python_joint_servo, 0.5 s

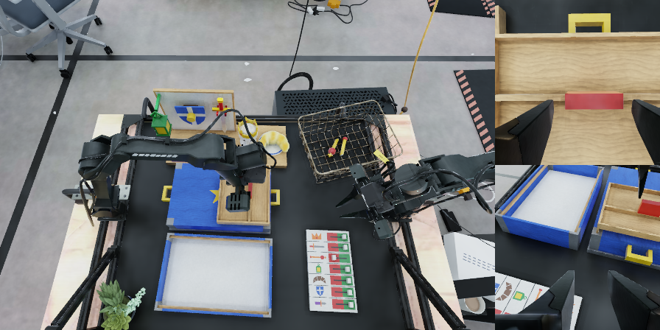R joints 15 34 39 -40 1 0, -57 -230 211, -20 80 -56, 97 24 1, 24. L joints 6 110 95 -55 2 7, 36 17 136, -1 -34 -94, -100 4 0, 57. Camera -248 13 910, 42 0 -91, 0 -100 0
right.servo_j([0.267, 0.589, 0.681, -0.695, 0.014, -0.003])
right.gripper.move(0.024)
left.servo_j([0.107, 1.924, 1.661, -0.960, 0.039, 0.125])
left.gripper.move(0.057)

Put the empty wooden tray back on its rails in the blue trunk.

right.gripper.move(0.026)
left.servo_j([0.104, 1.960, 1.624, -0.886, 0.038, 0.125])
left.gripper.move(0.016)
